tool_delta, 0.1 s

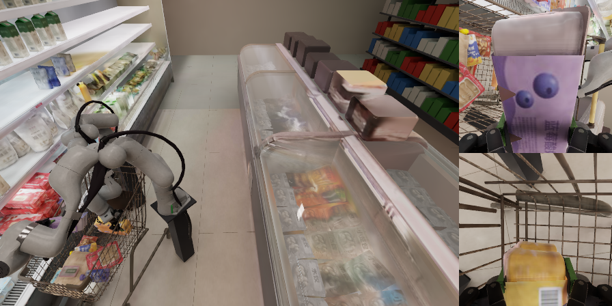R -733 1378 915, 35 93 8, -11 12 -99, 67. L -834 940 608, -24 55 80, -7 -83 55, 66. Camera 1426, 0 62 78, 100 0 0

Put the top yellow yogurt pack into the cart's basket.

R498499499500500501520 L500500500500500500490
